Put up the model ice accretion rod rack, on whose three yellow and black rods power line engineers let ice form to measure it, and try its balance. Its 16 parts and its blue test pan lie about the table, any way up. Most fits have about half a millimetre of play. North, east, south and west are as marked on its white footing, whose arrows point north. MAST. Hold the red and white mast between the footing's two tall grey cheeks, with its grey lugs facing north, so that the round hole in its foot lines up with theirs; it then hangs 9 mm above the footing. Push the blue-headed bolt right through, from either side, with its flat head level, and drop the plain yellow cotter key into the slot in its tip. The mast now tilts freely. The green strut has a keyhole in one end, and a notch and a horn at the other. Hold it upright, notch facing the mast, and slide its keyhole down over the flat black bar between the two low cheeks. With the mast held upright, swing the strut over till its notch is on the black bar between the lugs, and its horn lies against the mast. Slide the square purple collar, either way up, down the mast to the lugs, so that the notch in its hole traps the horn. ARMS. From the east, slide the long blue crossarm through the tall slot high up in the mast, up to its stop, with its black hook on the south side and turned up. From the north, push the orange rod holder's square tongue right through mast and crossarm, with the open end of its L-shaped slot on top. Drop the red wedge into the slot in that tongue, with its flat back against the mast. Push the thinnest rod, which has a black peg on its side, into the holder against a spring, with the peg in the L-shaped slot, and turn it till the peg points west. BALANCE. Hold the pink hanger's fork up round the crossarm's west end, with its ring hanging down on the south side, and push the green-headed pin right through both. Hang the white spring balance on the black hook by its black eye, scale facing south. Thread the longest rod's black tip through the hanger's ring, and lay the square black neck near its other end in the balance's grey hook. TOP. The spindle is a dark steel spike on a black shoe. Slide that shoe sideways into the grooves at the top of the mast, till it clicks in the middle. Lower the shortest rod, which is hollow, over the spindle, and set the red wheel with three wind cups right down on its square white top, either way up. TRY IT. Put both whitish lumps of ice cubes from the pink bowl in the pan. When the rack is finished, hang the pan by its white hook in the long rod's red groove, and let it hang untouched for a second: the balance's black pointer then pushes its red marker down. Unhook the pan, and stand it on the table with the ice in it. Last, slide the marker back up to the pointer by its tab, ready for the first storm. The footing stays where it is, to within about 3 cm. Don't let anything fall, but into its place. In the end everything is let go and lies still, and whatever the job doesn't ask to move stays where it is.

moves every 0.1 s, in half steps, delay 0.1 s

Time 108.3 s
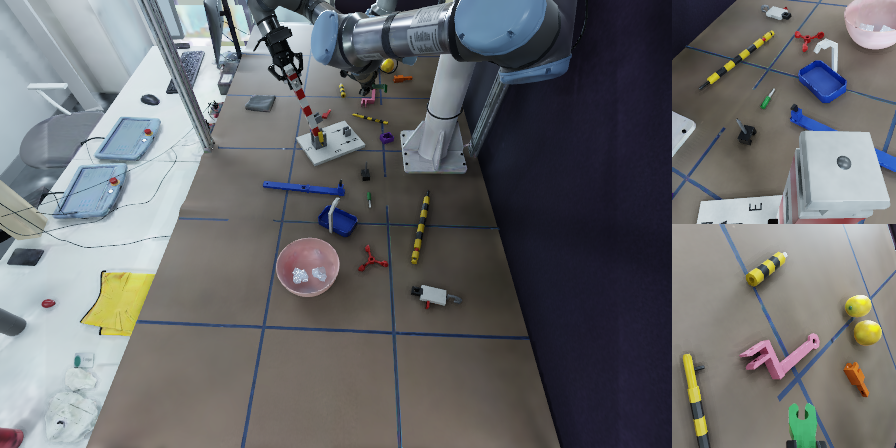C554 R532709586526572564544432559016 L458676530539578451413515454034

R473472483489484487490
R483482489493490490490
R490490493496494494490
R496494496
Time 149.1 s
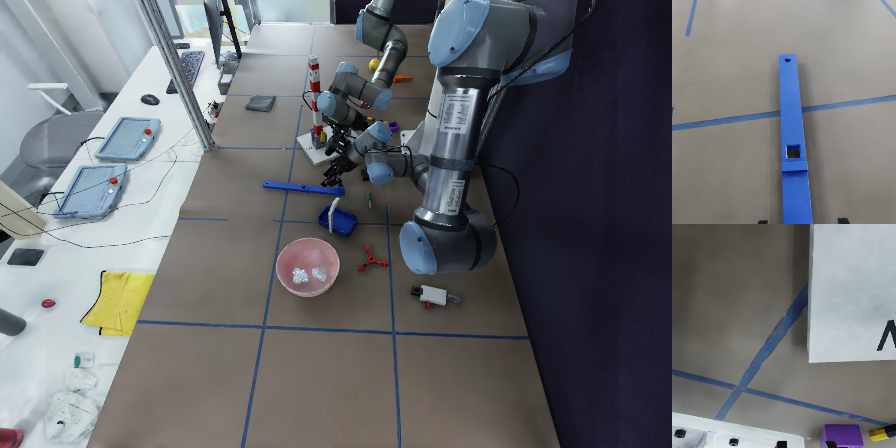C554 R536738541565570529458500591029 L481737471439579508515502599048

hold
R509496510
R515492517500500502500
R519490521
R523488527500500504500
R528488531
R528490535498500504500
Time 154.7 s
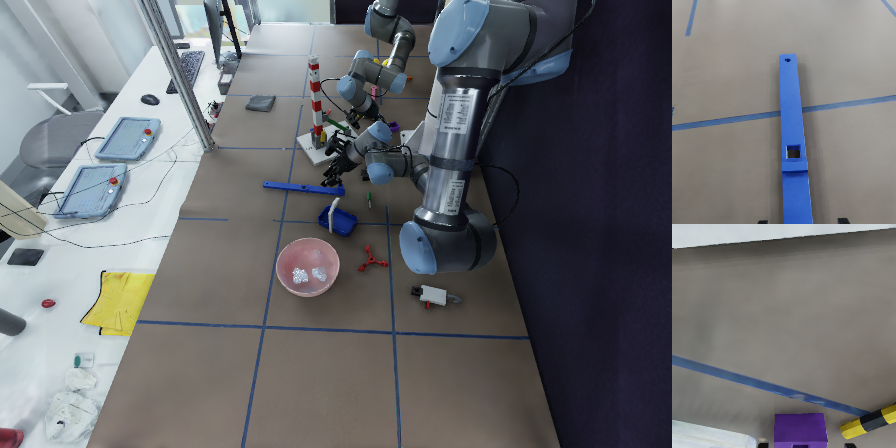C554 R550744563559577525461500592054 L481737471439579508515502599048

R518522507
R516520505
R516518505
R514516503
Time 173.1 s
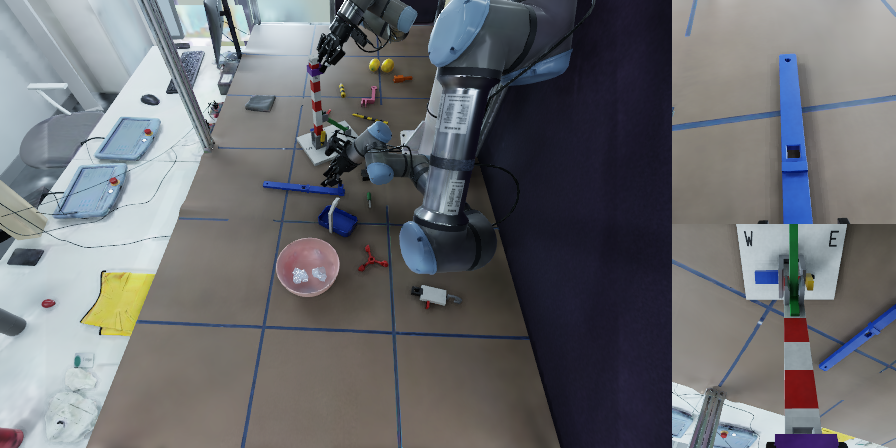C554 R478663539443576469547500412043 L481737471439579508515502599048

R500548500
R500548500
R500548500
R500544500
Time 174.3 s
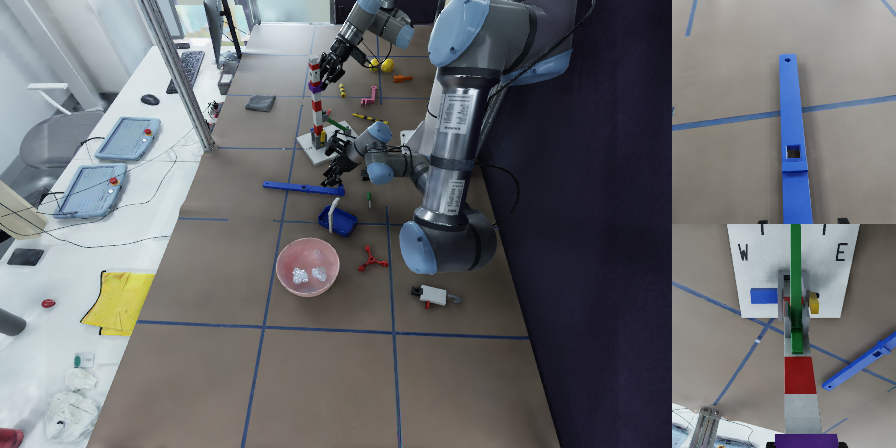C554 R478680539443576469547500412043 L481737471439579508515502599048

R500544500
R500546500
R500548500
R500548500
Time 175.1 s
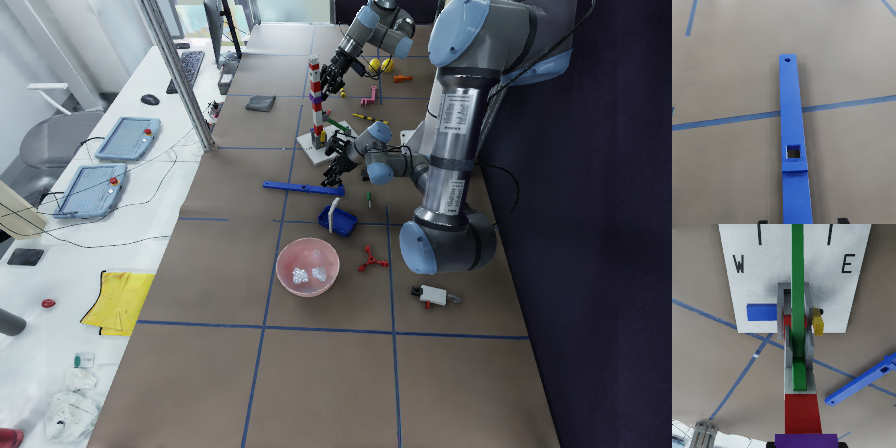C554 R478691539443576469547500412043 L481737471439579508515502599048

R498542498
R498540498
R498536498
R500534500
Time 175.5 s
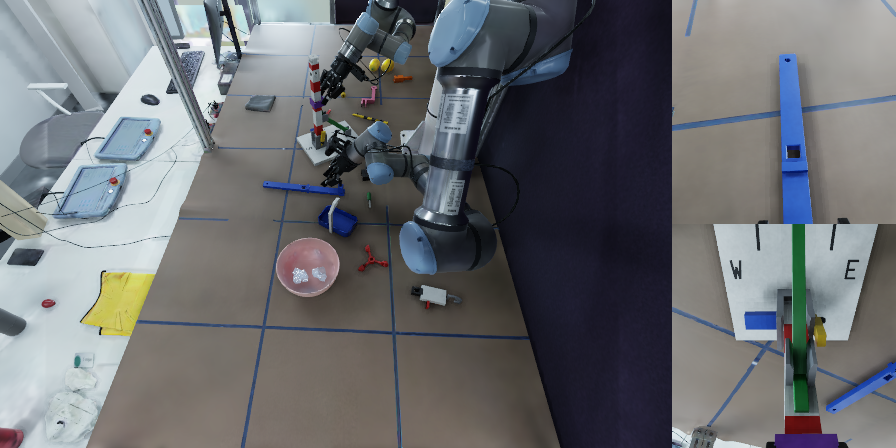C554 R478696539443576469547500412043 L481737471439579508515502599048

R500530500
R500528500
R500524500
R500522500
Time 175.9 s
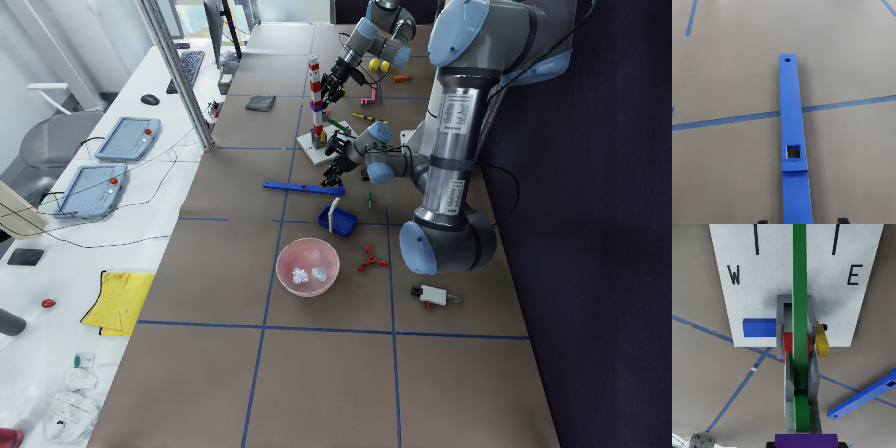C554 R478700539443576469547500412043 L481737471439579508515502599048

R500518500
R500516500
R500516500
R500514500
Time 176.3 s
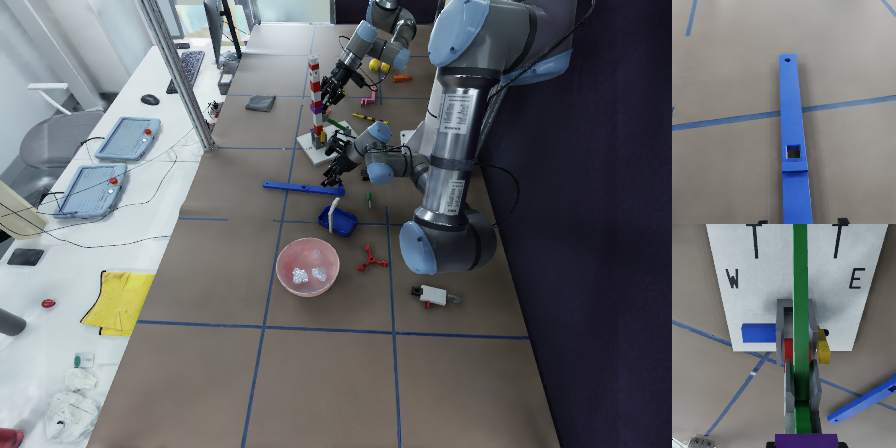C554 R478702539443576469547500412043 L481737471439579508515502599048

R500514500
R500512500
R500510500
R500510500
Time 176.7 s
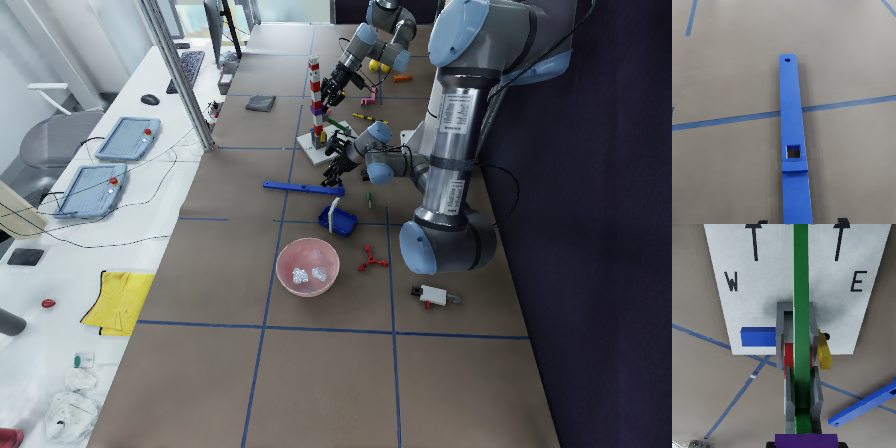C554 R478704539443576469547500412043 L481737471439579508515502599048

R500508500
R500508500
R500508500
R500508500
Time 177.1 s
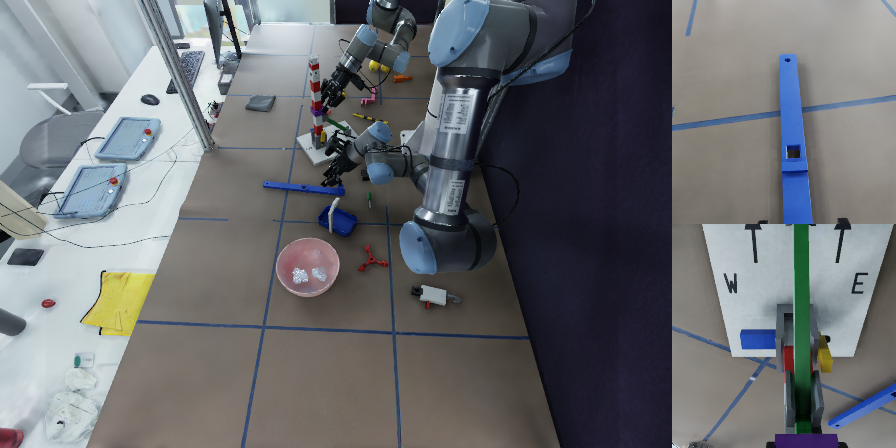C554 R478705539443576469547500412043 L481737471439579508515502599048

R500508498
R500508498
R500508498
R500508500
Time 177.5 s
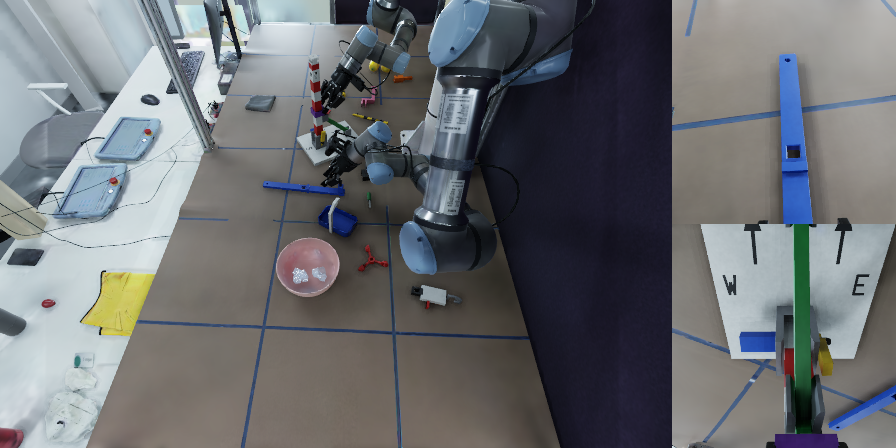C554 R478706539443576470547500412043 L481737471439579508515502599048

R500508500
R500506500
R498504500
hold
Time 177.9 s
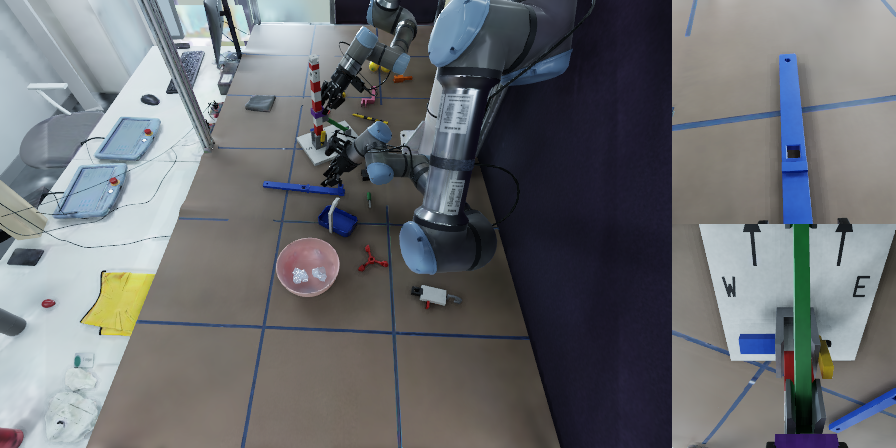C554 R478707539443576469547500412043 L481737471439579508515502599048

hold
hold
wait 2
R500498500500498500517
R500498500500498500517
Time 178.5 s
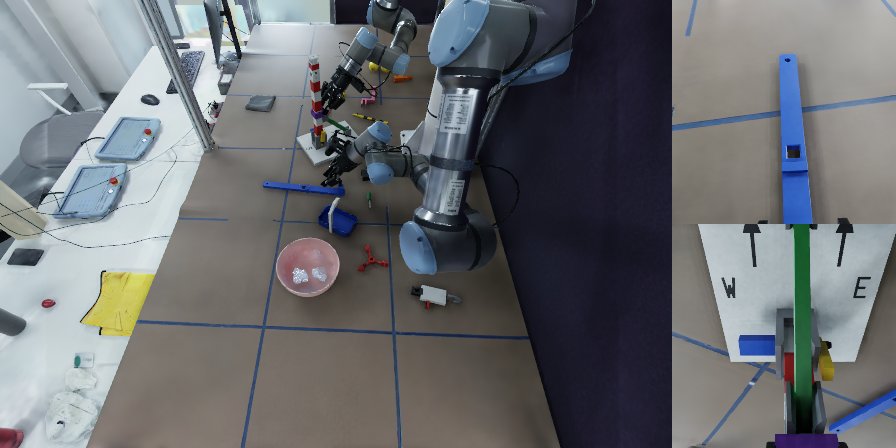C554 R478707539443576469547500412043 L481737471439579508515502599048

R500498500500498500517
R500498500500500500517
R500500500500500500513
hold
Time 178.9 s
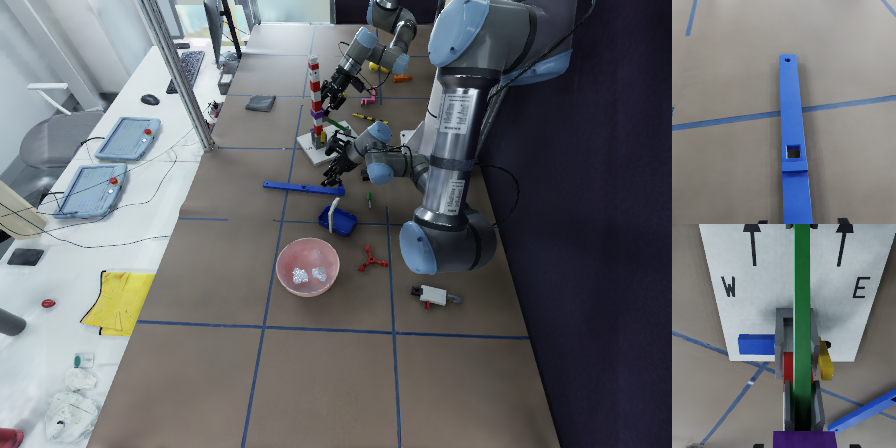C554 R478707539443576469548500412060 L481737471439579508515502599048

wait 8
R500482500
R500462500
R500426496496492504500
R498396494493486510500
R497376488487476517500
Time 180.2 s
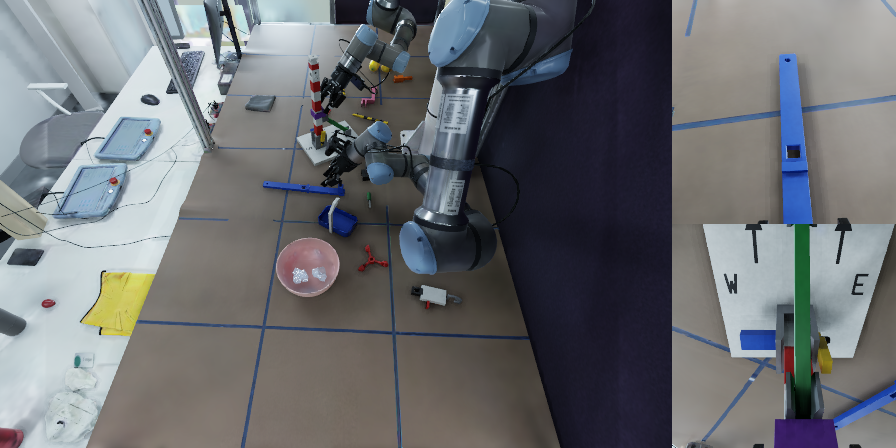C554 R478703539443576469548500412060 L481737471439579508515502599048

R495366486485468523500
R497376484483468523500
R499390484485470523500
R501420486489478517500
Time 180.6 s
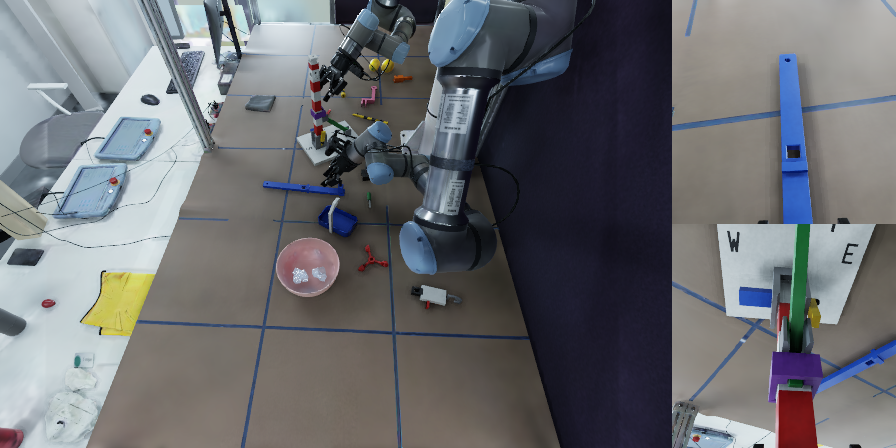C554 R478689537442570458558499418060 L481737471439579508515502599048

R503448488493486510500
R503470490496492506500
R504484494
R502490496
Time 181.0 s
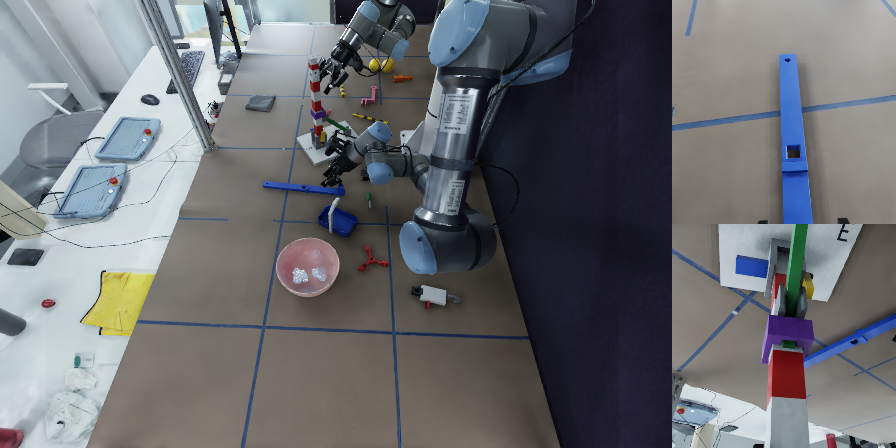C554 R478682535441565452563500423060 L481737471439579508515502599048

R502494496
R500494496
R500496498
R500496498
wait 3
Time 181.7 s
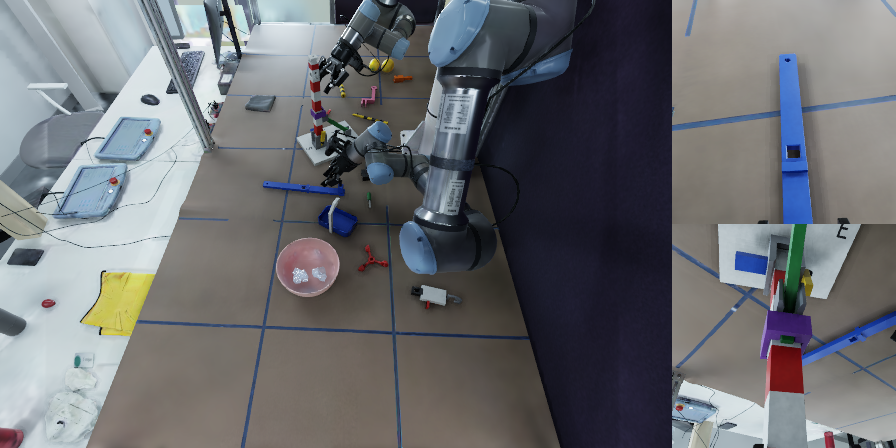C554 R478681535441564451564500423060 L481737471439579508515502599047

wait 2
L494510500500500500506
L486518501500500500506
L480528501500500500506
L474532501500500500506
L472532501
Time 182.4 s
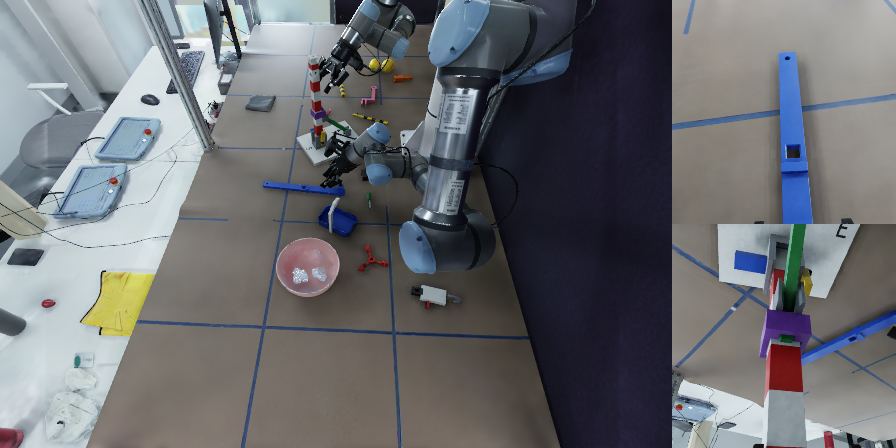C554 R478680535441564451564500423060 L480739471439579508515502599053

L474532501
L476528501
L478526501
L480524501
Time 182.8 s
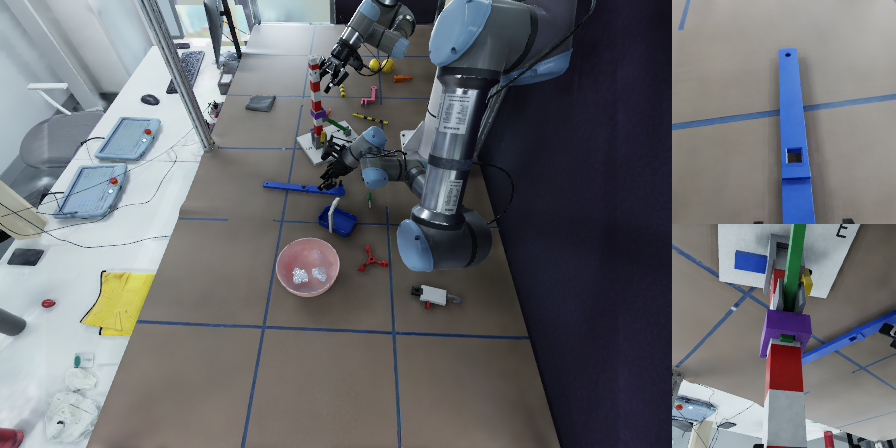C554 R478680535441564451564500423060 L477742471439579508515502599053

L480522501
L482520501
L484518501
L484516499
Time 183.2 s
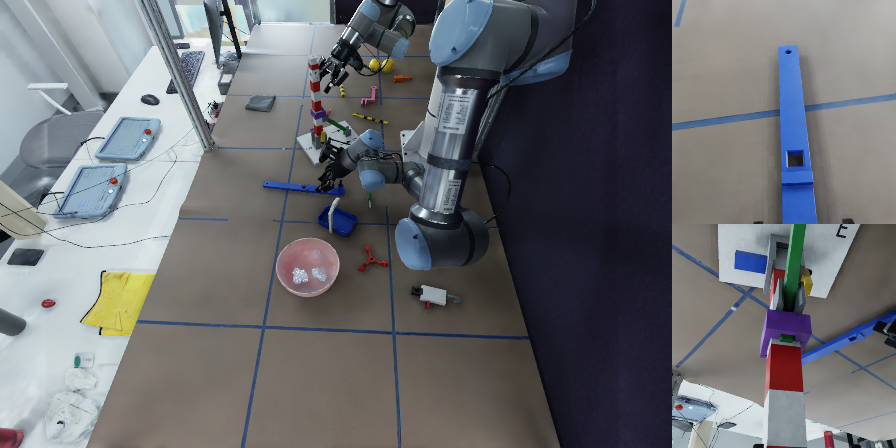C554 R478680535441564451564500423060 L475745472439579508515502599053

L486514499
L488512499
L488512501
L490510501
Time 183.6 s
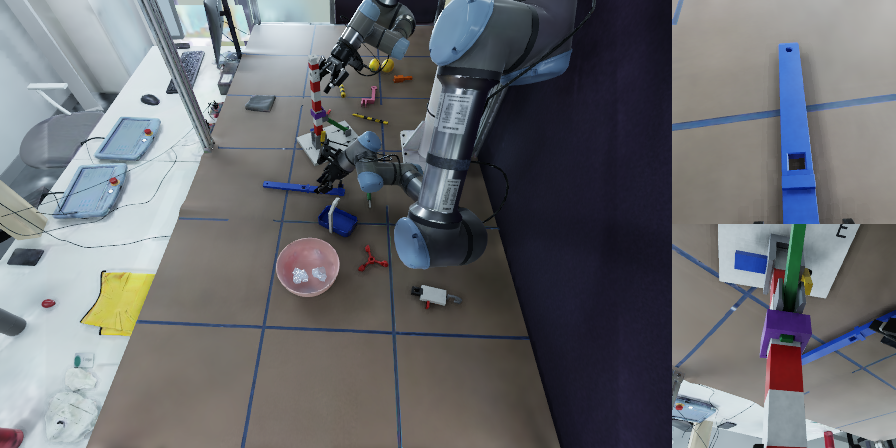C554 R478680535441564451564500423060 L474747472439579508515502599053

L490508501
L492508500
L492506500
L492506500
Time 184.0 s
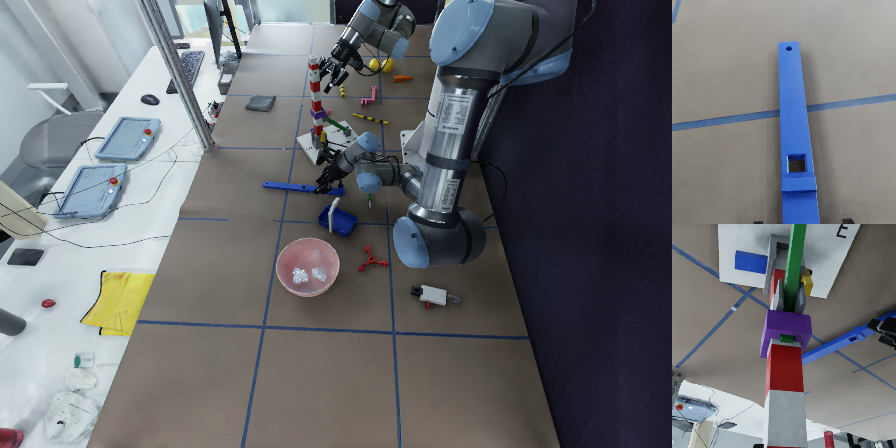C554 R478680535441564451564500423060 L473748472439579508515502599053

L492506498
L492506498
L492506498
L492506498
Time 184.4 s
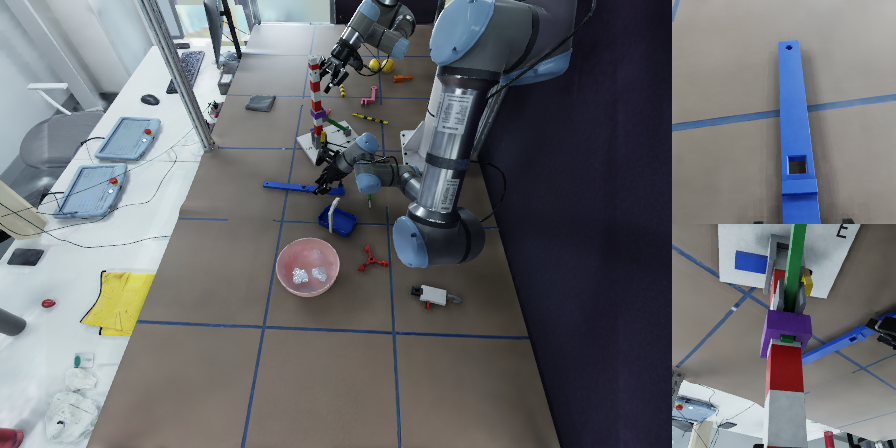C554 R478680535441564451564500423060 L472749472439579508515502599053

L494506500
L494506500
L494506500
L492506500
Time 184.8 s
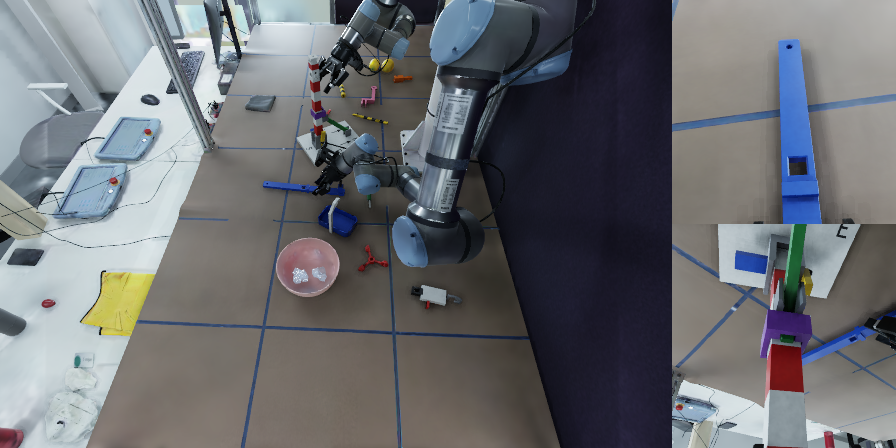C554 R478680535441564451564500423060 L472750472439579508515502599053

L494506500
L494504498
L496502498
hold
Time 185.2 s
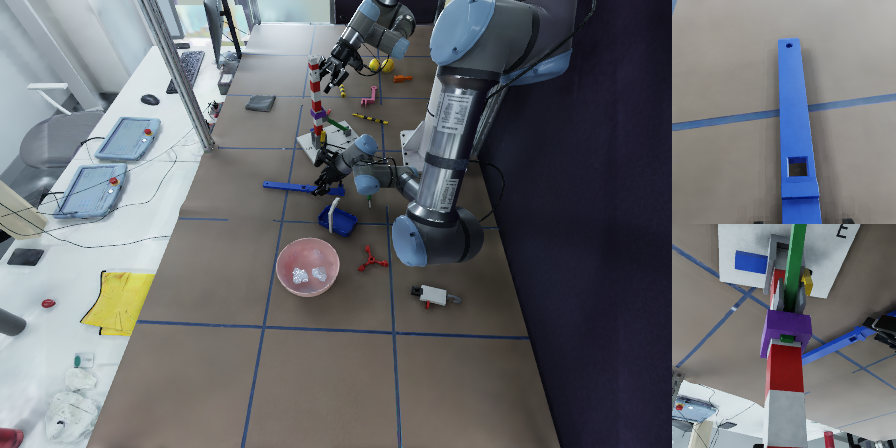C554 R478680535441564451564500423060 L471750472439579508515502599053

hold
hold
L498500500500500500460
L498500500500500500460
L498500500500500500460
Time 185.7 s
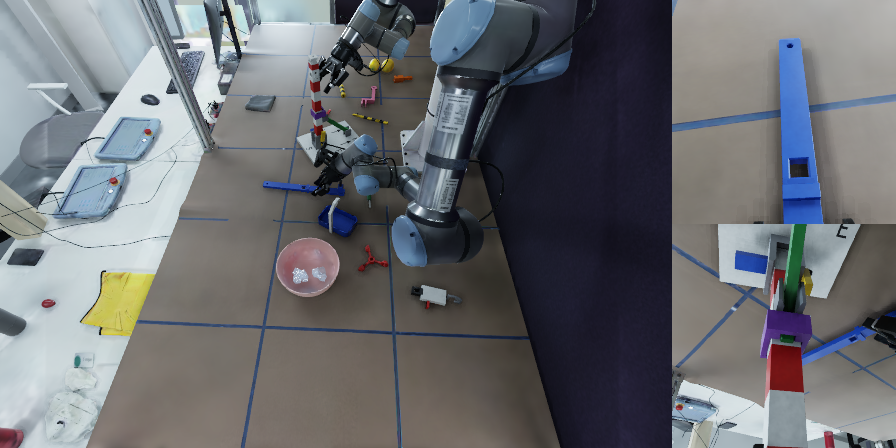C554 R478680535441564451564500423060 L471751472439579508515502599053

hold
L500500500500500500461
L500500500500500500474
L500500500500500500474
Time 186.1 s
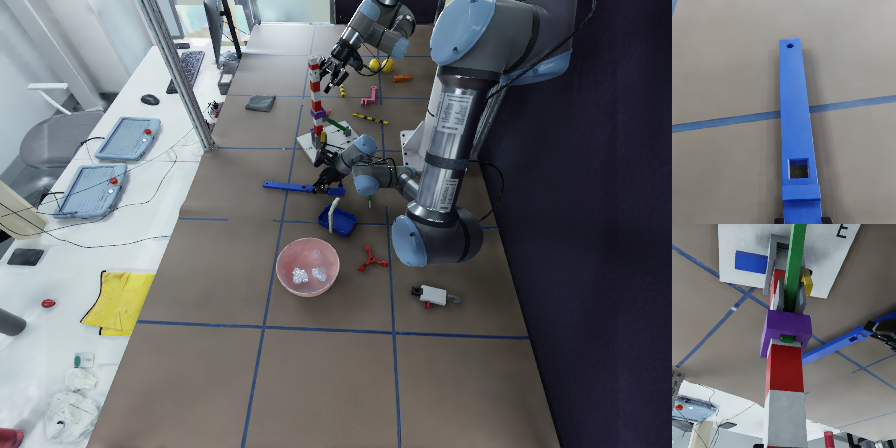C554 R478680535441564451564500423060 L471751472439579508515502599026

L500500500500500500474
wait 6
L500494500
L500486500
L500470500
L500456500
L500446500
L502438500
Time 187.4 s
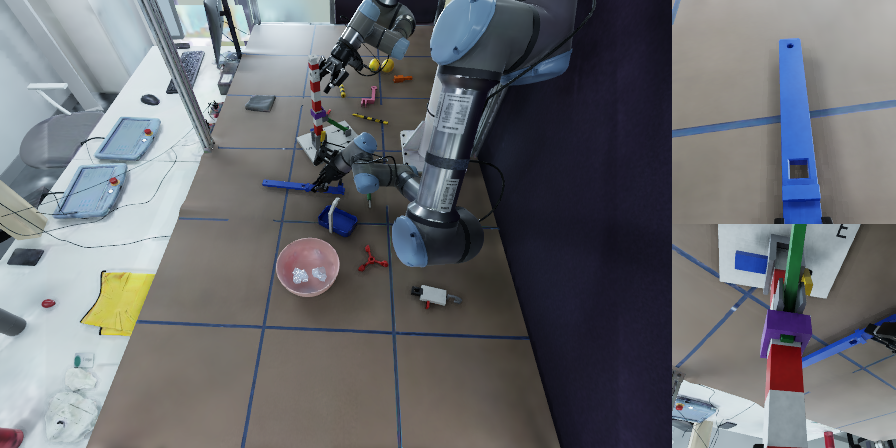C554 R478680535441564451564500423060 L471748472439579508515502599026

L502444498
L502452498
L500468498
L500480498
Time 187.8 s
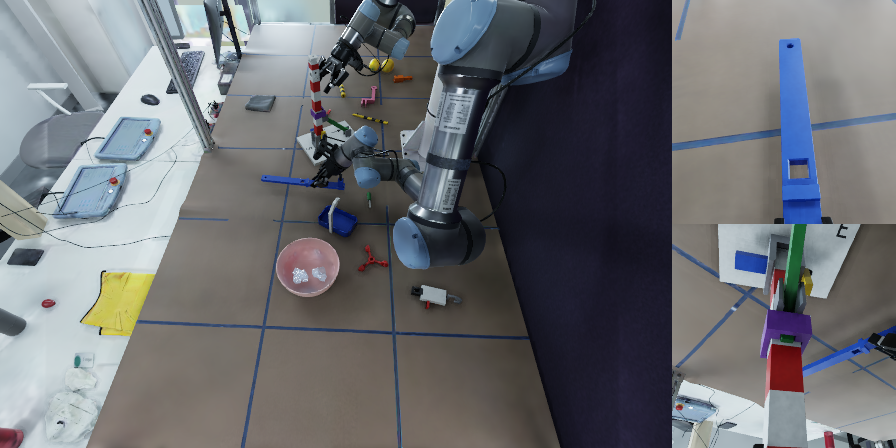C554 R478680535441564451564500423060 L471741472439579508515502599026

L500488500
L500494500
hold
hold
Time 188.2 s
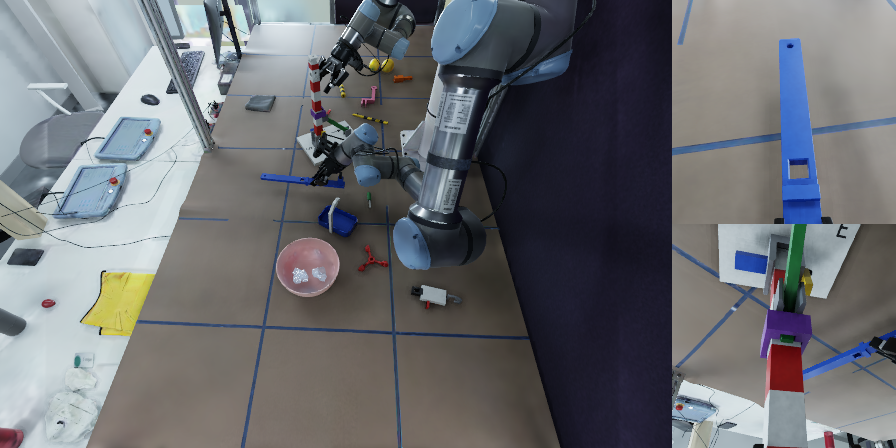C554 R478681535441564451564500423060 L471739472439579508515502599026

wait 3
L504492502504502498490
L506482504508504494490
L514458507519508487490
L521436513527514481490
L529412517537518474490
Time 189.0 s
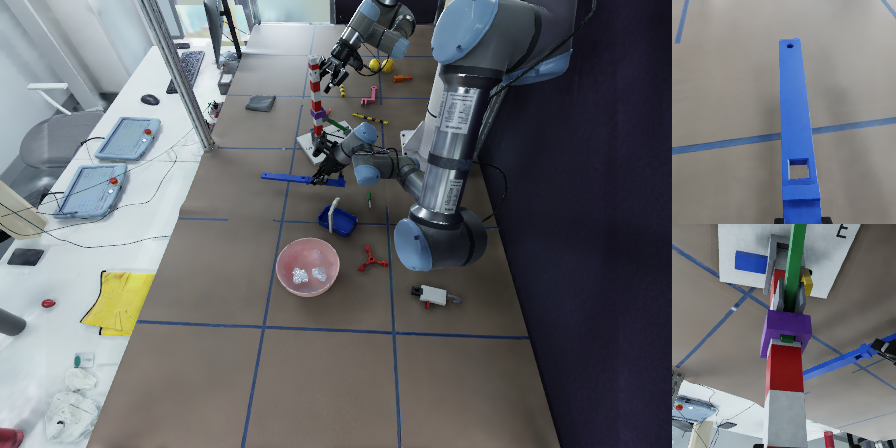C554 R478681535441564451564500423060 L471737472441580511517498599026

L535394520542524470490
L539384524548526467490
L543380524550528465490
L545382524552528465490
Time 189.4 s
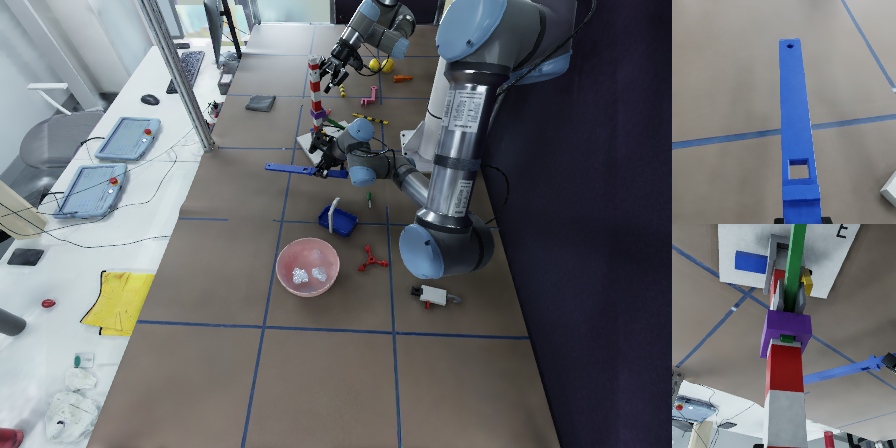C554 R478681535441564451564500423060 L475726474453583530524480595026

L549386523552528463490
L551390521552528463490
L551394521552528463490
L551400517552528463490
